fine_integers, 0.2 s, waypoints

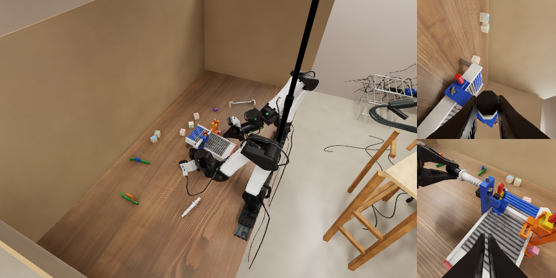R 251 -1 158, 80 42 -44, 52 -84 14, 5. L 355 163 142, 78 -56 -28, 34 0 94, 22. Camera -65 832 1046, 31 -62 -72, -90 -44 0
25072,-55,15838,-23957,-7943,-15601,519,35550,16333,14223,15878,10240,5162,2176

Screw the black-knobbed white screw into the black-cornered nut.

25085,-72,15852,-23957,-7947,-15589,460,35811,17110,14244,15948,10258,5382,0
